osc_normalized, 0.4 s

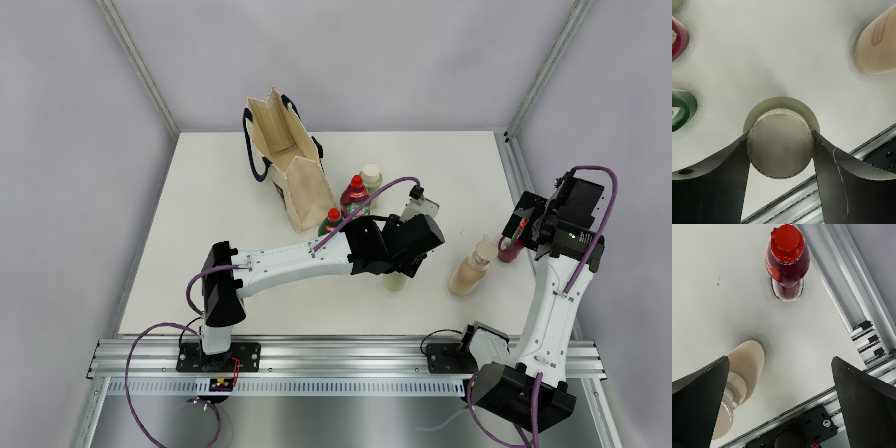R 210 -410 234, 59 -33 -74, -50 -87 -2, 85. L 189 -133 197, 58 -39 -72, -55 -83 1, 49. Camera -179 4 938, 52 2 -86, 1 -100 -1

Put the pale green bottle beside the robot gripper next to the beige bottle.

[0.039, -0.080, -0.026, 0.004, 0.003, 0.041, -1.00, -0.007, -0.120, -0.006, 0.004, 0.008, -0.047, 0.83]
